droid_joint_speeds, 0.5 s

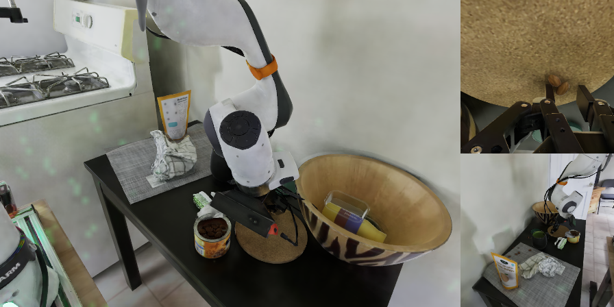R joints -14 27 2 -129 105 171 -125, 525 -157 23, 45 7 -89, -15 99 1, 31. Camera 92 -423 513, 61 58 -54, 71 -70 5

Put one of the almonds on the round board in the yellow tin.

[0.01, 0.00, -0.01, 0.00, -0.01, 0.00, 0.01, 1.00]
